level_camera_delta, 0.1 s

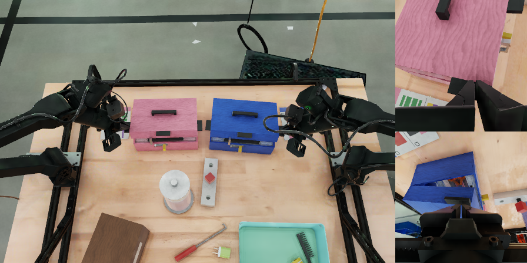R 251 889 409, -52 83 19, -35 -1 -94, 0. L -236 890 427, 54 83 15, 29 -1 -96, 0. Camera 1033, -1 91 42, 100 1 0

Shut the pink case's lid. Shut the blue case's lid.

R499519492497499492500 L501518492498501508500
